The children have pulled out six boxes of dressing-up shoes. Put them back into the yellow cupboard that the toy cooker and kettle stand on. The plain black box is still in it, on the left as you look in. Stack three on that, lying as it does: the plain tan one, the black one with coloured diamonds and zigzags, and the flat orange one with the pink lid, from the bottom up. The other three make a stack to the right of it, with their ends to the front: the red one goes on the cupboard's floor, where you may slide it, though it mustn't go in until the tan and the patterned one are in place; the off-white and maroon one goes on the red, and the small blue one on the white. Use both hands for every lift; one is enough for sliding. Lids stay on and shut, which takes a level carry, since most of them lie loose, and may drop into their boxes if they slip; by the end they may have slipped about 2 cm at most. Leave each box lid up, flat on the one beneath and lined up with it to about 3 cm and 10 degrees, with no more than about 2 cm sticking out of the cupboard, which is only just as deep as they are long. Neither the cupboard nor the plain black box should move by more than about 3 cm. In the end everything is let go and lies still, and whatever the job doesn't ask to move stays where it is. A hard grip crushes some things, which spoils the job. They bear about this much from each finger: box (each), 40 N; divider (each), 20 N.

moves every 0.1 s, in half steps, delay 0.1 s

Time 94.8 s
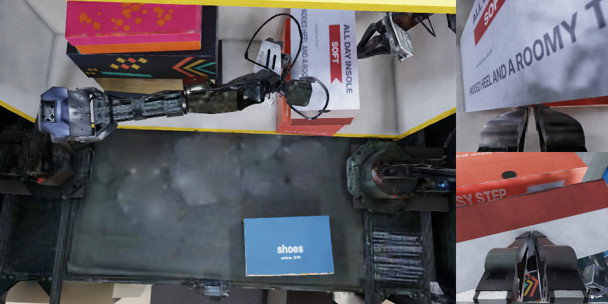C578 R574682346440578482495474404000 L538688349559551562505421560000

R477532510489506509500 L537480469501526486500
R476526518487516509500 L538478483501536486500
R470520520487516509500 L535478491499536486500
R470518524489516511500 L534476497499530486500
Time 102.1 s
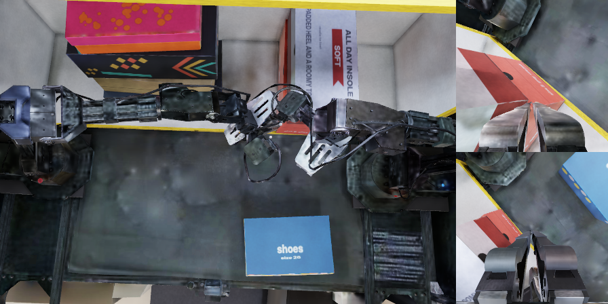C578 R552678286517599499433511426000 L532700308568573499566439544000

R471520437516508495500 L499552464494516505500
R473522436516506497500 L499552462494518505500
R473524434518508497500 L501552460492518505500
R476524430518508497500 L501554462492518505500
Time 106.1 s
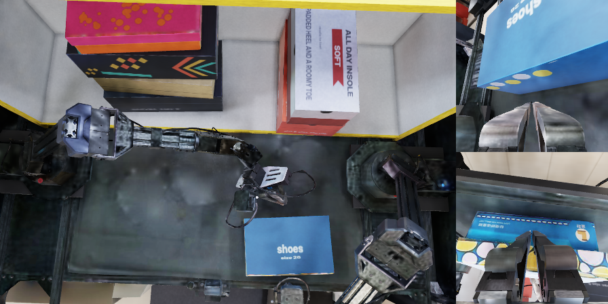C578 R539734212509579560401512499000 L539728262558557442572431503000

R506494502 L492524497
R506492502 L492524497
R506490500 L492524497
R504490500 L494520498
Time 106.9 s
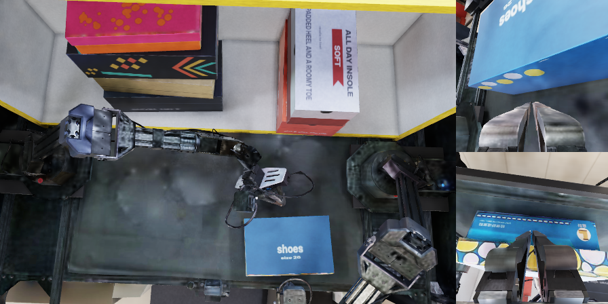C578 R540733212507578562401511497000 L539731262557558442573432504000

hold
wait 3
R501500514 L499504484
R502502528500498498500 L501504466
R497500534 L502504456
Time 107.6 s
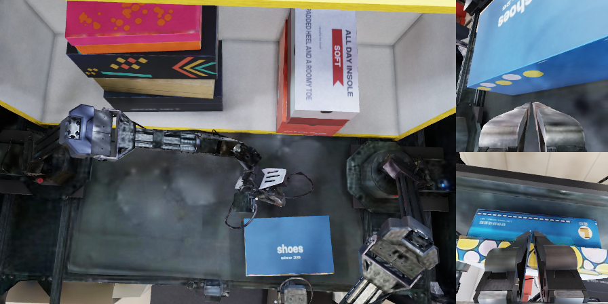C578 R541733213507578562401511497000 L539732261557558442573432503000

R493500538 L501502458
R489502531 L499498464
R488502525502502500500 L498494470498500500500
R484504525504504500500 L493494459496504502500
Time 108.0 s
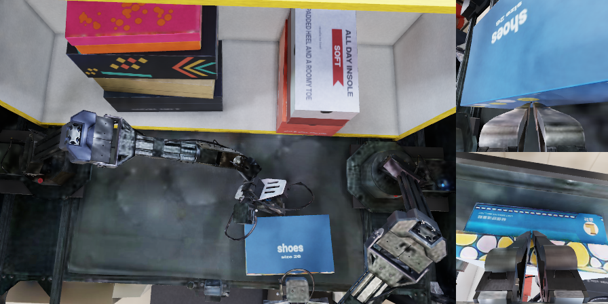C578 R541732217505579561401511495000 L539733255557558442573432503000

R482502529506506500500 L490494449496508502500
R482502527506506500500 L488492445498510500500
R482502529506506498500 L487490441498510500500
R479488530506506500500 L487468439496510500500
R479476530506506500500 L485446435496512500500
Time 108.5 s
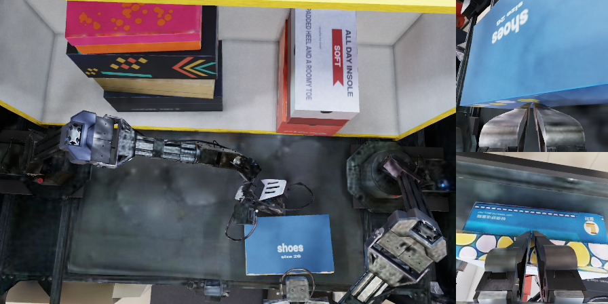C578 R541732217505578562401510495000 L539733255557558442574433504000

R479454532506506500500 L484430430496512498500
R477438534506506500500 L484416430496512496500
R472422546504500500500 L479388442495508492500
R469414558504496502500 L472368456493504489500
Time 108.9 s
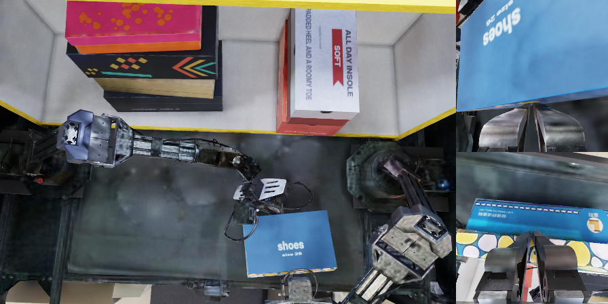C578 R542725219505578563401511494000 L537730255555560442576436505000

R468410570506492502500 L467358465491502489500
R468414578506492502500 L464360473491498491500
R467416584508492503500 L464362477491496491500
R467416586508494503500 L462364479491496491500
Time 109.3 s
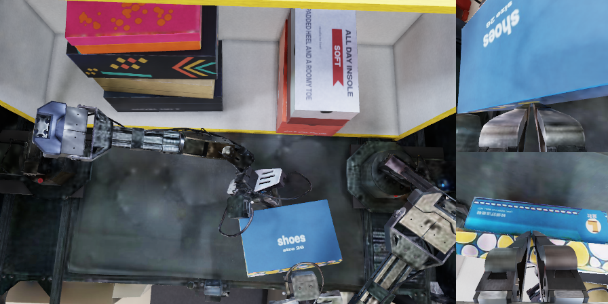C578 R540709224497579561402510483000 L533715260559558444575435512000

R467416588508492503500 L462368479491496491500
R467416590508492503500 L460372479491496491500
R468418594508492503500 L462374479491494491500
R468418596508492503500 L460374479491494491500
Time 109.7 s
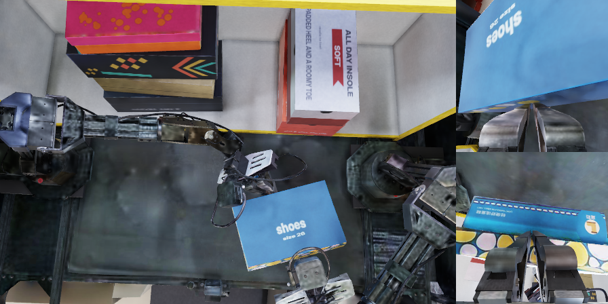C578 R540696231490579561405510472000 L529701266564556447573434519000

R468420600508492503500 L460378479493492491500
R468420602508492505500 L460382479493492491500
R467422604510492505500 L462386479493492491500
R467422606510492505500 L464386479493490491500
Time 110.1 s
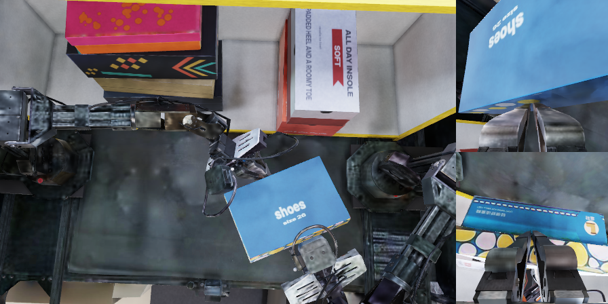C578 R539680242481579558411510456000 L523684275571554455569434531000

R467424610510492505500 L463386481493490491500
R467424612509492507500 L464384479493490491500
R465428613509492507500 L466386479493490491500
R466430616509492507500 L470388479495490490500
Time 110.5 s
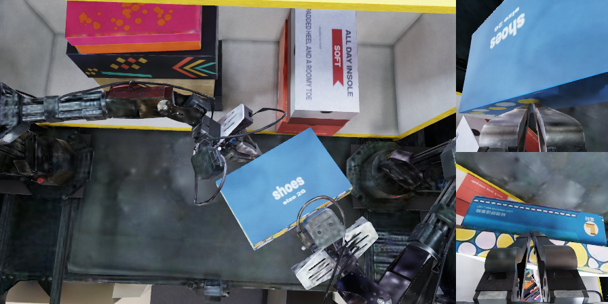C578 R538666253471579554419510443000 L518670283577553464564435542000

R466432618509490507500 L473392482495488488500
R466434620509490507500 L475396482495488488500
R466440620509488507500 L477400484495486488500
R464444619511488507500 L479406488495486488500
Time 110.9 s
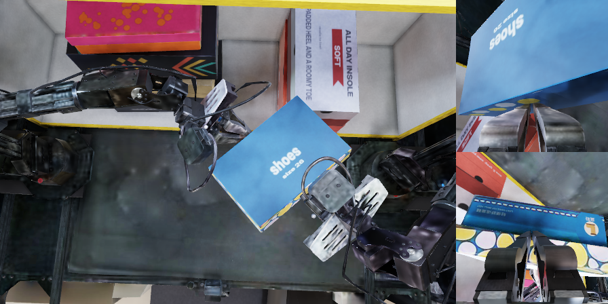C578 R537655266463580548430509429000 L512659292582552476556436552000

R466456616510486505500 L483416493497486488500
R467466610508486503500 L488424495497484486500
R469480604508484503500 L494438498497484488500
R470490598506484502500 L498448502499484488500
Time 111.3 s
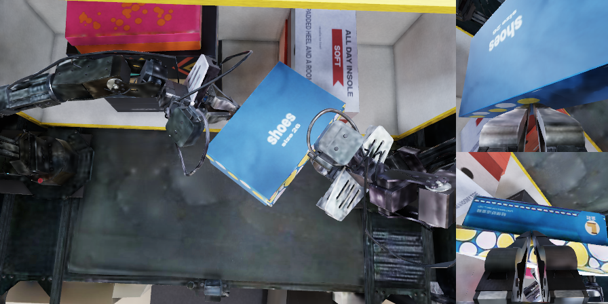C578 R537646281454579541443509418000 L507651302585551490546435561000

R472502592506484500500 L506456504499484488500
R473510586506484498500 L511462507499486488500
R477516580504484498500 L519470510499486488500
R478522574502484500500 L523474510501486488500
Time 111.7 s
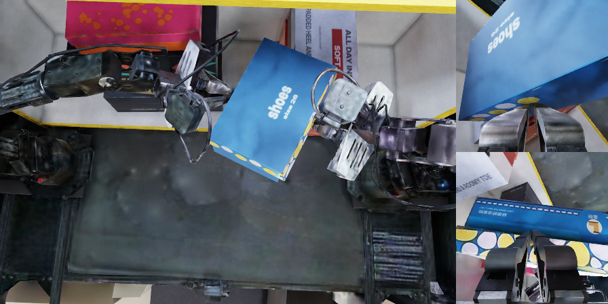C578 R538645295449579534455509411000 L505649309586551502537435566000

R482524569500484500500 L531478511501488488500
R485526563500484500500 L537484513501490490500
R487524557498486500500 L543486514501490490500
R487522555498486502500 L545486518501490490500
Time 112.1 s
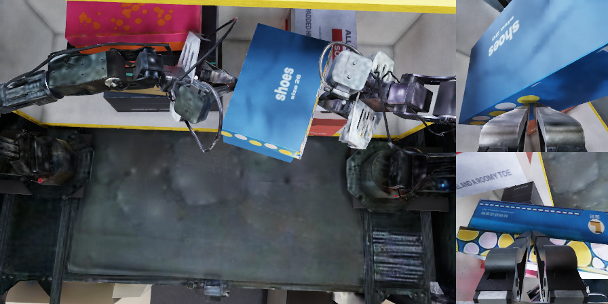C578 R542647306446579530464510407000 L507650315585551511530435570000

R490520553496484502500 L547484516503490490500
R490518551494484502500 L549484516503490490500
R492516550494486503500 L553482518503490490500
R494516548494486503500 L555482519503492490500
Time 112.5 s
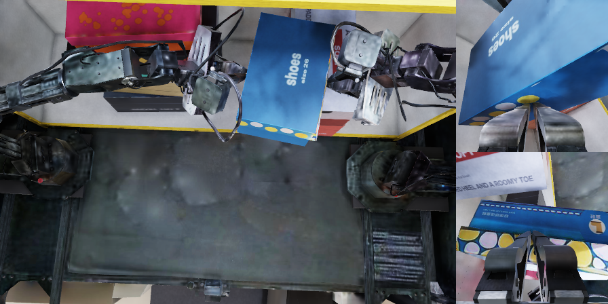C578 R547648315444579526471512405000 L512651322584551519524434572000

R496516548492484505500 L557482519501492490500
R496516546490482505500 L557482519501492490500
R500514550490480505500 L560482521503490490500
R502514552489480507500 L562482523503490492500
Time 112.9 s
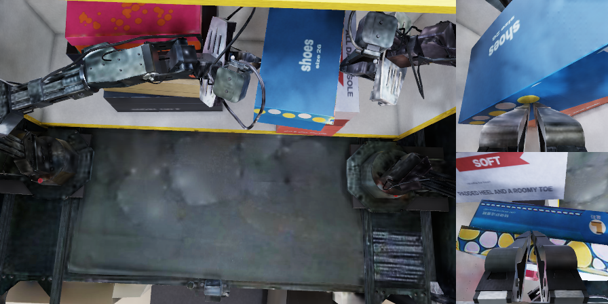C578 R554649323443579524478513403000 L518652328583550525518434573000

R505514559489480507500 L566480529503490492500
R507512563489478509500 L570478532503490490500
R511510565491478511500 L574480532503488490500
R511508565491476513500 L574482528503490490500
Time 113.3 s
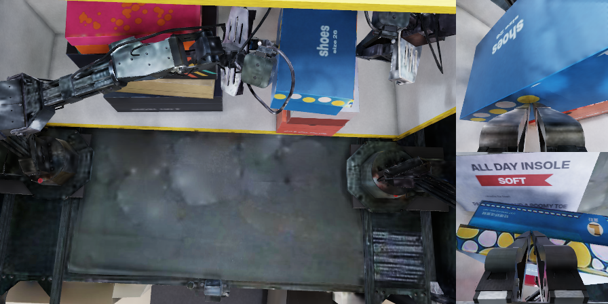C578 R563653333444581518486513402000 L527653336579551533512434574000

R496502548493480513500 L559480511503494490500
R494508548493480513500 L557488509503496490500
R498514550497478514500 L563498511503494490500
R491510541497480516500 L554496502503496490500
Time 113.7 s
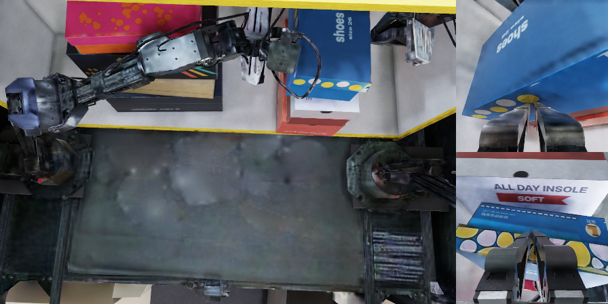C578 R571656342444582513492511401000 L535655343577551539507434574000

R478518528497484516500 L541516493503500490500
R470528520497484516500 L533536487503502490500
R465532513497486516500 L527538484503502490500
R459526509497488516500 L522524478503504490500
